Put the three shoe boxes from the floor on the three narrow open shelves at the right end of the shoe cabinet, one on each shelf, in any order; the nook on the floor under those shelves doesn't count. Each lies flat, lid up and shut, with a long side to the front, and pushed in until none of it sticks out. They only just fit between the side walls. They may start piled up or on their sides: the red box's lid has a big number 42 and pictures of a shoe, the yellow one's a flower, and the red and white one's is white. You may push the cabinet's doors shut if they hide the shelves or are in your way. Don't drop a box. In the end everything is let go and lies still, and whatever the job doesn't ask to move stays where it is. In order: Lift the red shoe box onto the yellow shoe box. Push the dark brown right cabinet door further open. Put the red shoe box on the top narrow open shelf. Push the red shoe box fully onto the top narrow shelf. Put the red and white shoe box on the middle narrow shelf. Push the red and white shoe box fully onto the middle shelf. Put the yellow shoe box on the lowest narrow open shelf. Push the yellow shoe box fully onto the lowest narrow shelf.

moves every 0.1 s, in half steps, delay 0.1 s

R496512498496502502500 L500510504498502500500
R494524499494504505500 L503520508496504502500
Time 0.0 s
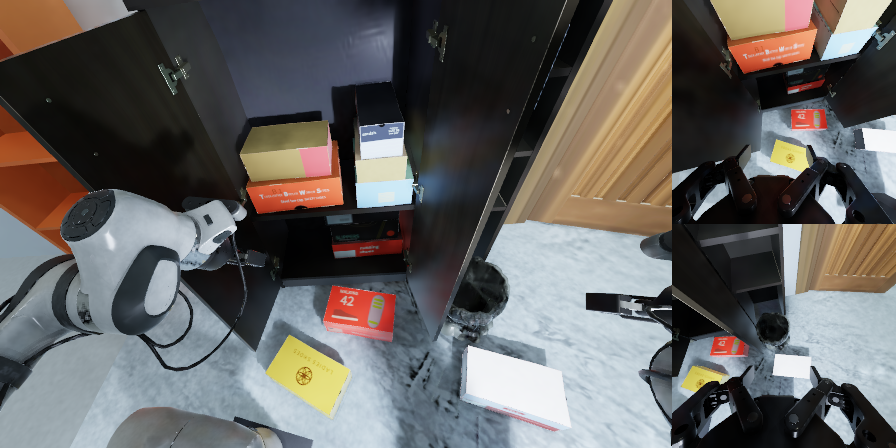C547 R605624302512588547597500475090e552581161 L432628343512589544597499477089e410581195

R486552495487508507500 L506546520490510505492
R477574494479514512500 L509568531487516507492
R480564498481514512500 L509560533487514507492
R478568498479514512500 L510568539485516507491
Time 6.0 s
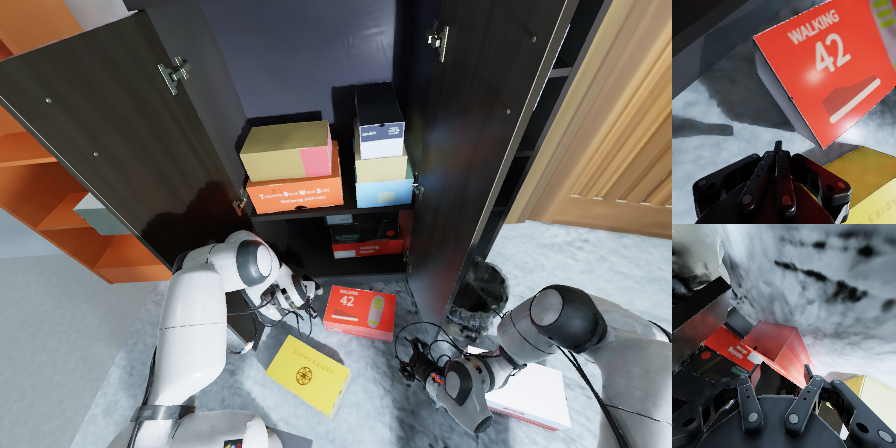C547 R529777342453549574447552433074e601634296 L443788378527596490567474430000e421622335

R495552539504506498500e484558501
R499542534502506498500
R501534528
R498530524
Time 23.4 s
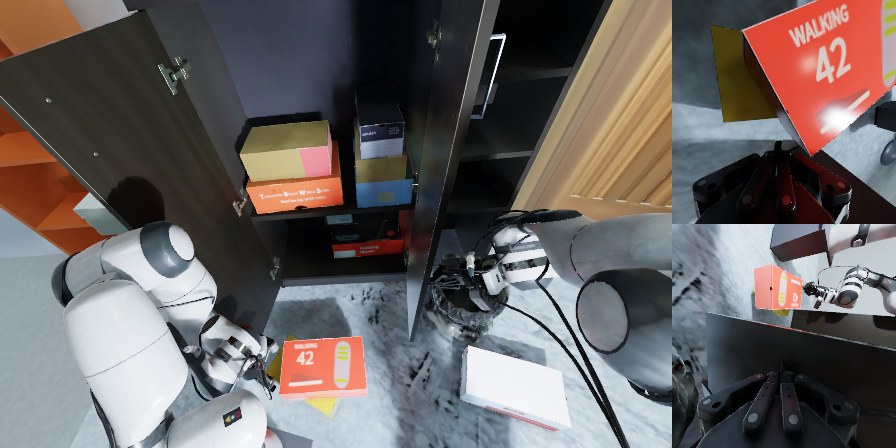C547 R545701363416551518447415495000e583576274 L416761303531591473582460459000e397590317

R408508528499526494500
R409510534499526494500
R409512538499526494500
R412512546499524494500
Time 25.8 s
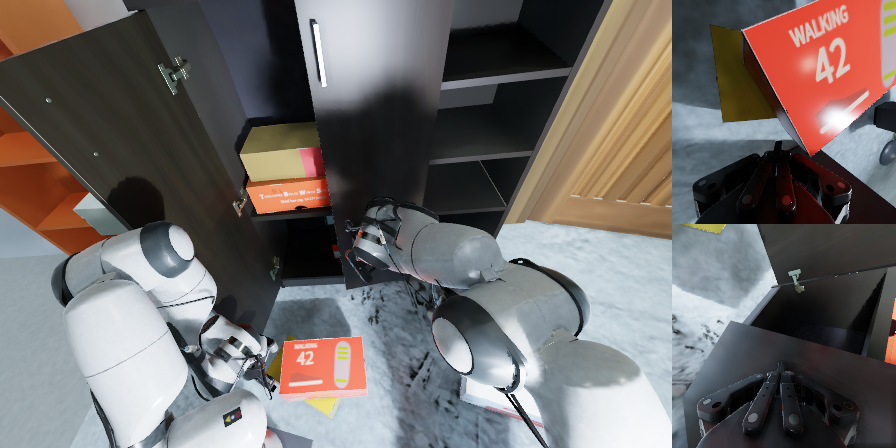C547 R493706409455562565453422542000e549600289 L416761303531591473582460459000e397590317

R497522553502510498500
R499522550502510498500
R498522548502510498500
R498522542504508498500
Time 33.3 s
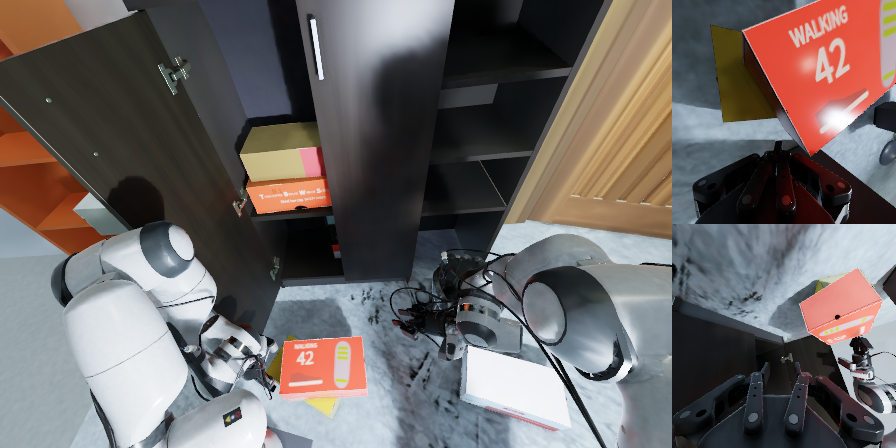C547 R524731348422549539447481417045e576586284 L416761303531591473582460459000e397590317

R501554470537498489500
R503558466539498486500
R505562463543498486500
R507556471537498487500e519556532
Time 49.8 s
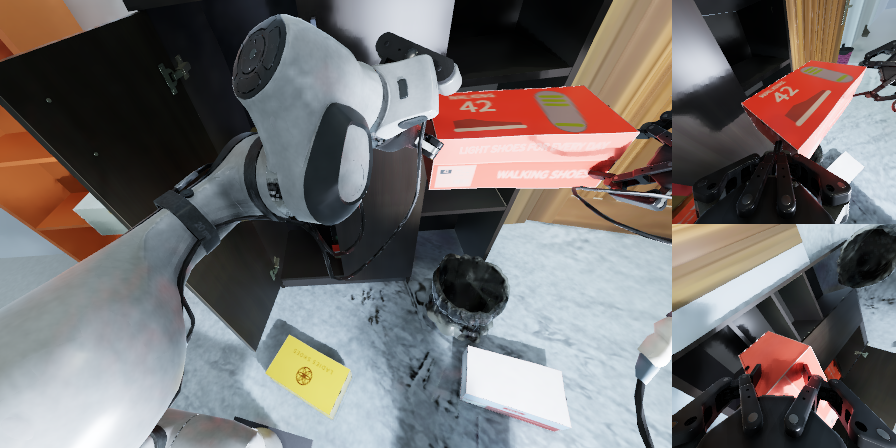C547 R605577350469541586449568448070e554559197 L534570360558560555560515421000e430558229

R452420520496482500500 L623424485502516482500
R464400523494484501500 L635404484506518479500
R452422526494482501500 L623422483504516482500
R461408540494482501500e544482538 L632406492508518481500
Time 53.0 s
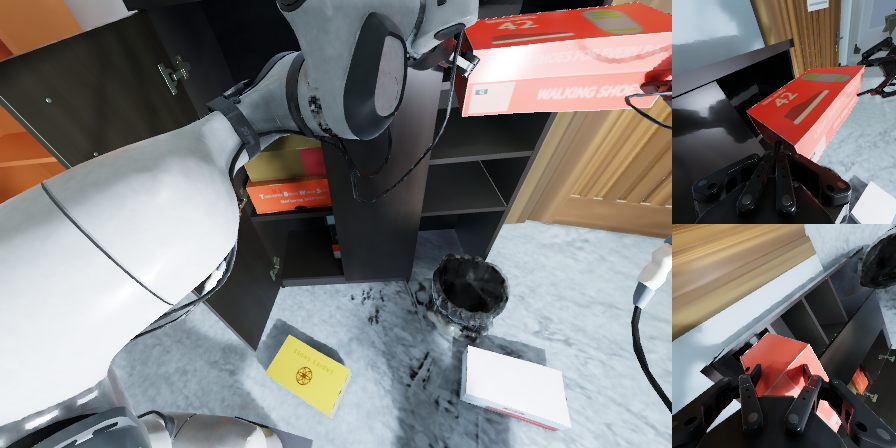C547 R619551368479543588443568453070e566554215 L550546382565545561556526421000e437554257

R428486617496482504500 L582474565495512484500
R429484623498480502500 L582474563494510482500
R429482625498478502500 L581476557492508483500
R428484617498472500500 L578478539492504481500
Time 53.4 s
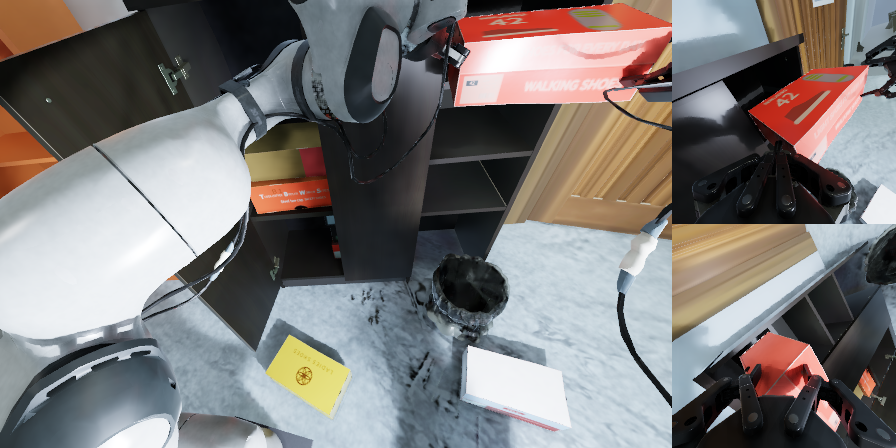C547 R619552378479544588442567453070e570554222 L550546394564545562556527422000e437555267

R429484607498468500500 L576480519492500481500
R436484596498466500500 L583482503494498482500
R442484586500464500500 L588482492494498482500
R445482577500466500500 L591484488496500482500
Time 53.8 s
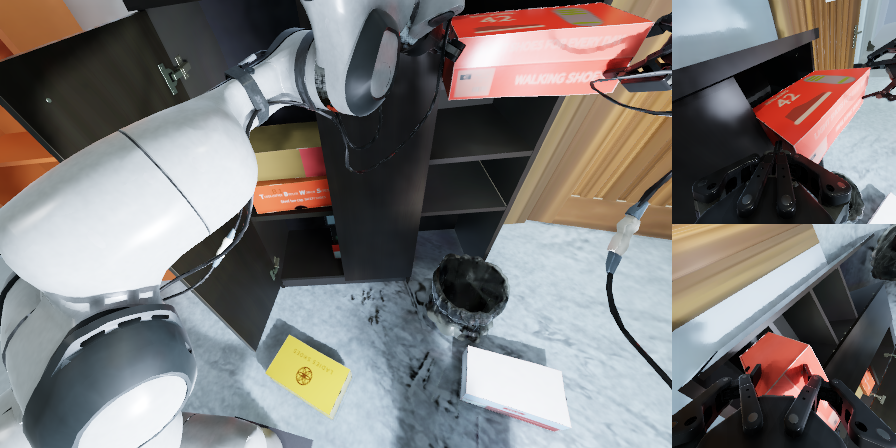C547 R619553388474544586444566449070e576554231 L549546400561545565561526425000e438557273

R438482564500468500500 L585484488496504482500
R435480558502470500500 L584484492496504482500
R432480552502472500500 L584484494496504482500
R432480550502472500500 L582484497497504484500
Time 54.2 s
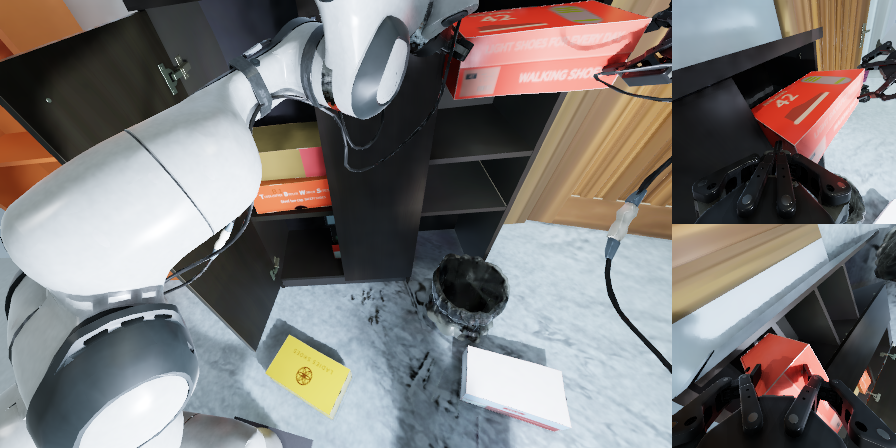C547 R622553393470544584447566447070e581556237 L551546400558545568565526428000e439557273

R434482550502472500500 L584486496497506484500
R434484550500470500500 L584488496495506484500
R436484548500470500500 L584490496495506484500
R434486542500472500500 L584492494495506484500
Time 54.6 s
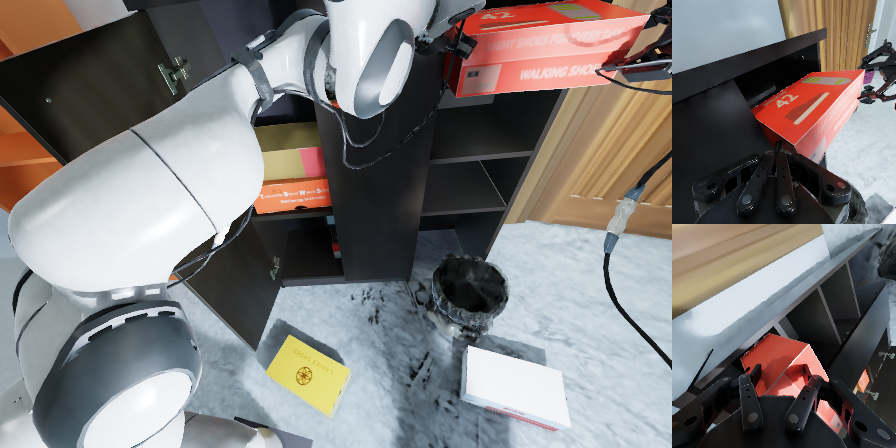C547 R623553396467544583448566445070e584557241 L552545400556544570567526431000e439557274

R433486536502476498500 L582494493495508484500
R430486528502478498500 L580494493495510486500
R428486525502478498500 L578494493495510486500
R428484525502478498500 L578494493495510486500
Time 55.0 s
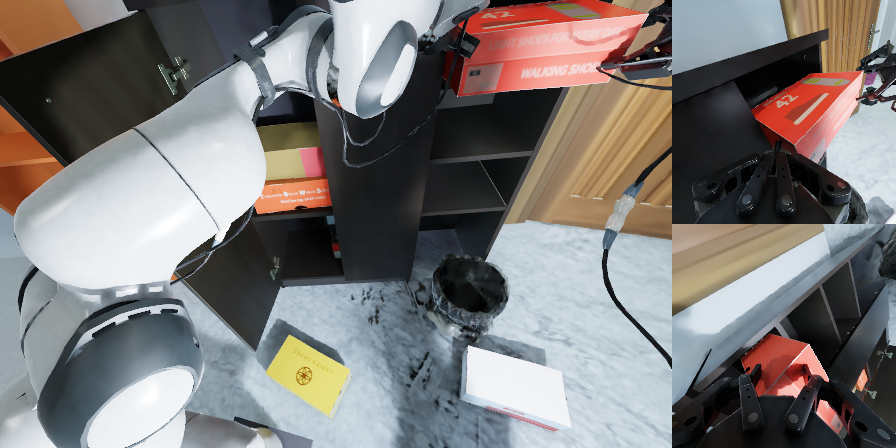C547 R623553398466544583449566444070e586558243 L552545401556543571568525431000e439557275

R428486525500478498500 L578494493495510486500
R428486525500478498500 L578496493495510486500
R428488525500478498500 L578496493495510486500
R428488525500478498500 L578496493495510486500
R428490525500478498500 L578496493495510486500
R428490525500478498500 L578496493495510486500
R434490530500478498500 L584498498495510486500
R443492533500478498500 L591498502495510486500
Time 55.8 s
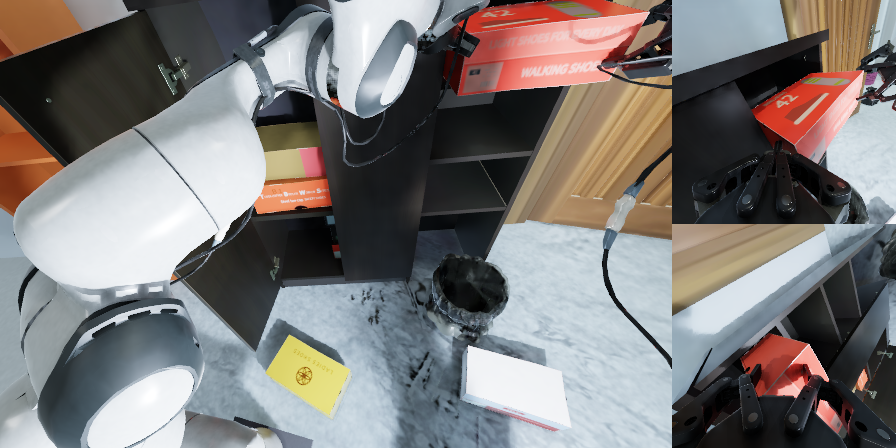C547 R623552398466544583449566444070e586559244 L552545401555543571568525431000e440558275

R442492549500478498500 L592500520495510486500
R441494562500478498500 L591502534493510487500
R436496574500478498500 L587504546493510487500
R431498583500480500500 L583502555495510484500
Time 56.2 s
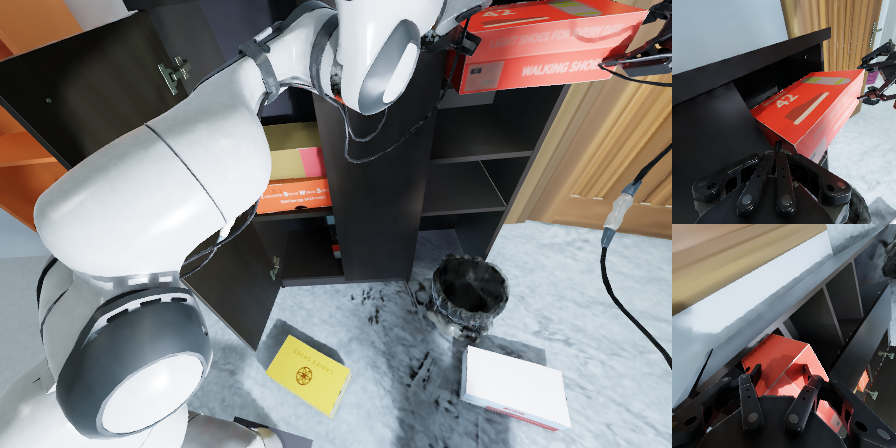C547 R624552400465543583450566445070e588560246 L554545404555544571568526432000e441559279

R428498587498480500500 L579502557495510484500
R428498589498482500500 L579502555497510486500
R428494573498482500500 L579500535497512488500
R430502565498482500500 L581508527497512488500
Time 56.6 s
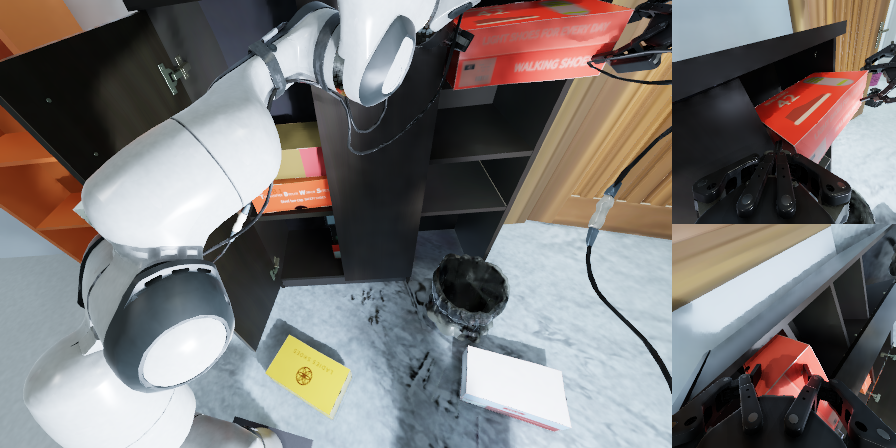C547 R624553408464543583450566444070e591563253 L554547413555544571569524432000e443562286

R429510557498482500500 L580514517497512490500
R428514551498482500500 L579520513497512490500
R428516545498482500500 L577522507497510490500
R427516539498484500500 L577520503497510490500
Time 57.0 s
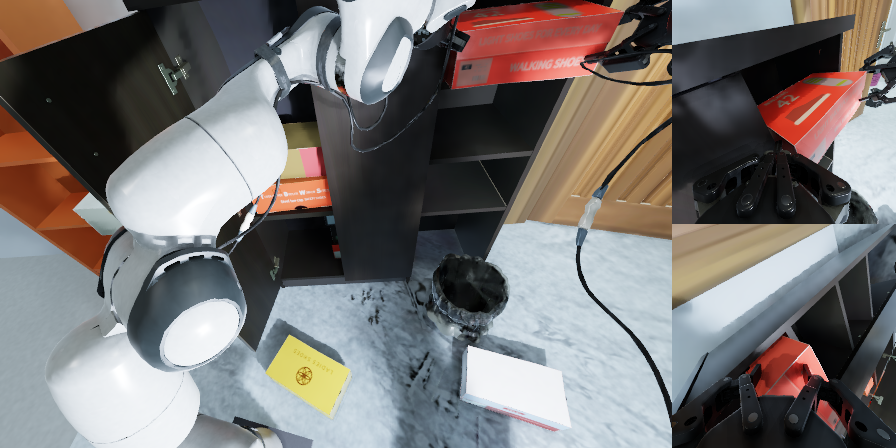C547 R625556413464544582451566443070e593566257 L554549417556544570569523431000e444564290

R429514535498484500500 L576520499497510490500
R429512535498484498500 L574518497499510490500
R429516535498484498500 L574520497499510490500
R429520535498484498500 L574524499499510490500
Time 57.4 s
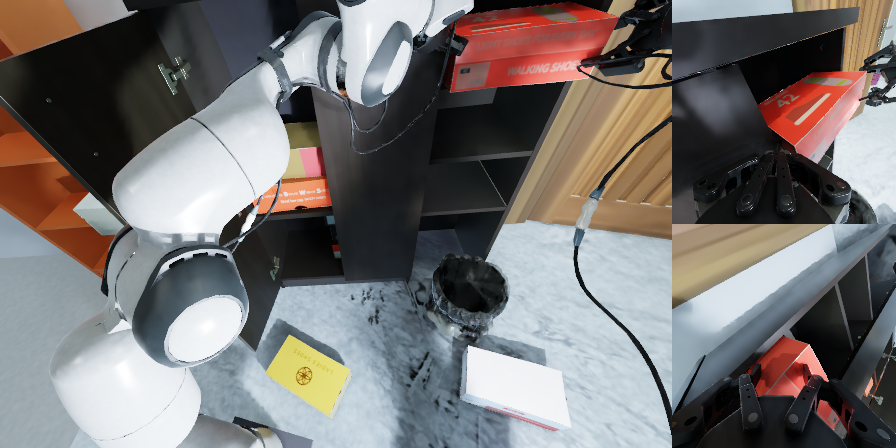C547 R625557414463544582450565443070e594567258 L554551418555545570569523431000e444565291

R431518534498484498500 L574522497499510490500
R431516532498484498500 L574520495499510490500
R430516530498484498500 L574520495499510490500
R430516530498484498500 L574520495499510490500
R430516530498484498500 L574520495499510490500
R430516530498484498500 L574520495499510490500
R430516530498484498500 L574520495499510490500
R430516530498484498500 L574520495499510490500
R458510520498488498500 L546514494499506494500
R485506511500494496500 L519508492500502496500
R510500501500498496500 L491502491500500498500
R537496491500504496500 L465498487500496500500
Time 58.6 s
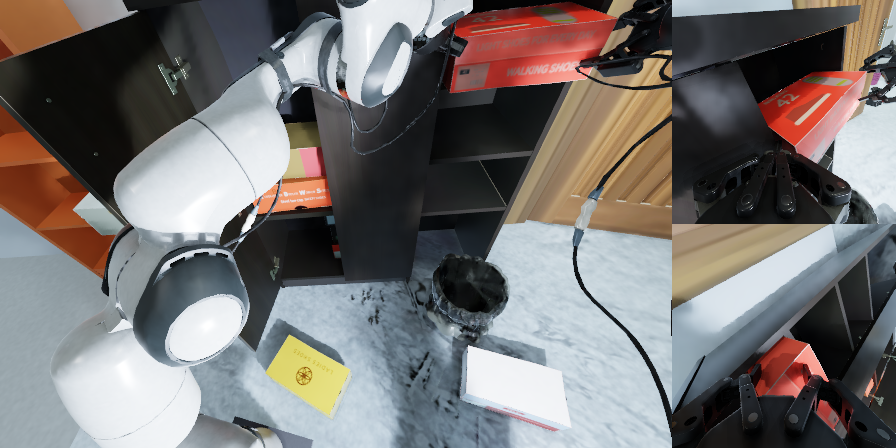C547 R625558414464544582450565443070e594567258 L554551418555545570569523431000e444564291

R539496460500504496500 L459500466
R532500435 L459504445
R515506424 L470510434
R500512410 L477516424
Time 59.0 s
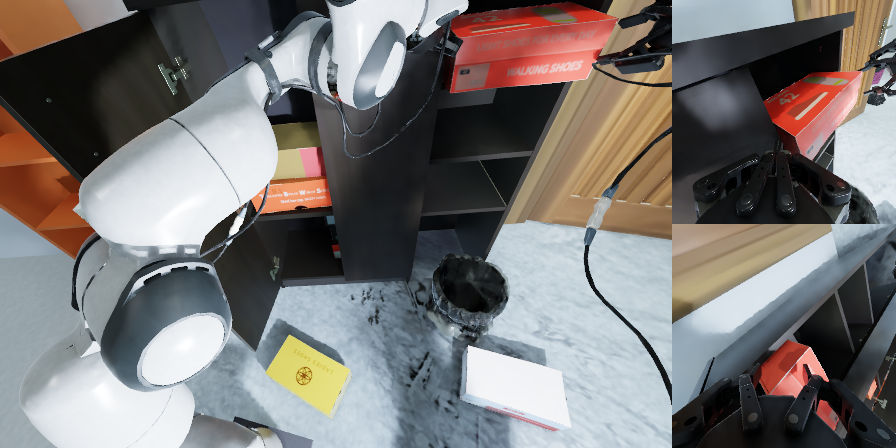C547 R631555408467543584449566445070e592564253 L549549412554544571569524432000e441560282

R489514403 L479518420
R488516407 L479516428
R458518436498502498477 L477514428
R431520466498508498477 L477512426
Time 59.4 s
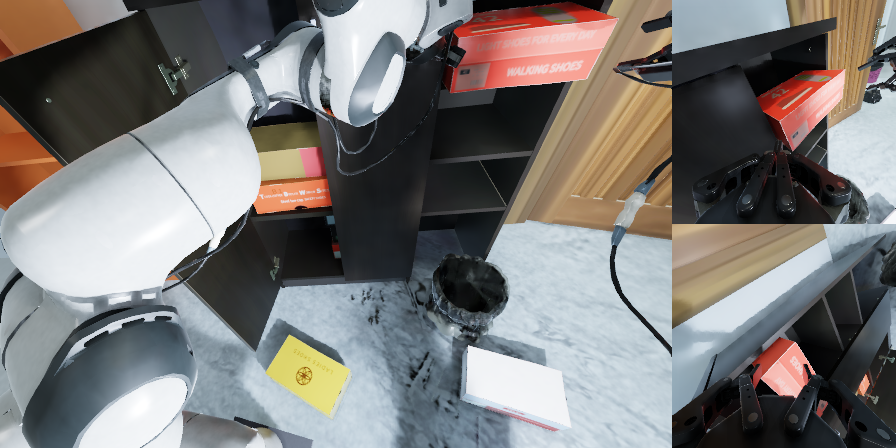C547 R630555395468544584449566445068e586558243 L547550399554545571569524432000e438556269

R417518491500510498479 L480510432
R405518511500514498473 L484508455
R403518517498516500477 L486506481
R411516520496516500478 L492502501
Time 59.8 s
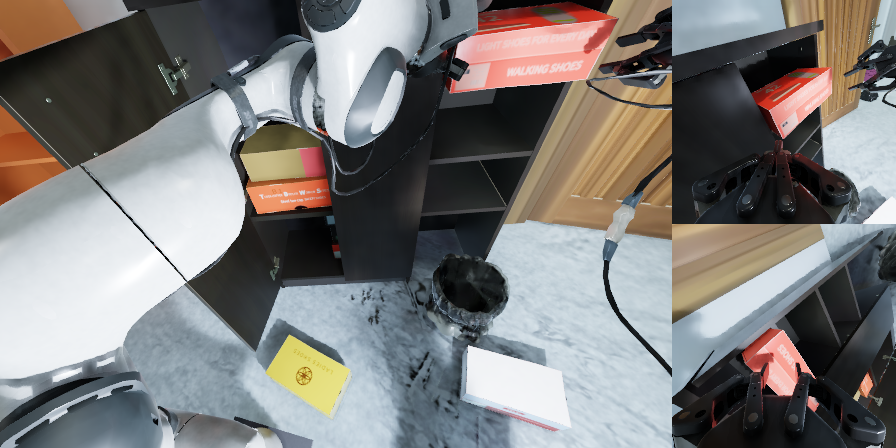C547 R619555394472543586446567449038e579555235 L545551390553546571569525432000e436554260

R416514528496516500475 L497500512497500494500
R419510533496516500481 L501498514497500494500
R427508537496514500484 L503496514497500494500
R437506556498510500494 L507496511497502494500
